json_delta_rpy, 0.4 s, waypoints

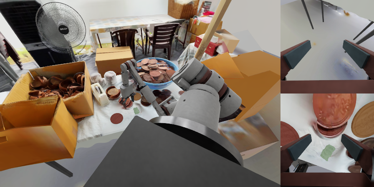R 448 -529 30, -5 0 -100, -18 -98 1, 76. L 646 397 -81, 75 0 -66, 2 -100 2, 78. Base. Head -60 44. Camera 81 -52 727, 35 -62 -70, -87 -50 0

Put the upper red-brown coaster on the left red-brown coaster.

{"right": {"position": {"x": 15.3, "y": -28.2, "z": -4.2}, "rotation": {"roll": 0.2, "pitch": 0.6, "yaw": -0.7}, "grip": 0.99}, "left": {"position": {"x": 0.0, "y": -0.1, "z": -0.2}, "rotation": {"roll": -0.1, "pitch": 0.0, "yaw": 0.0}}, "base": {"forward": -0.1, "left": 0.1, "turn_left": 0.0}}
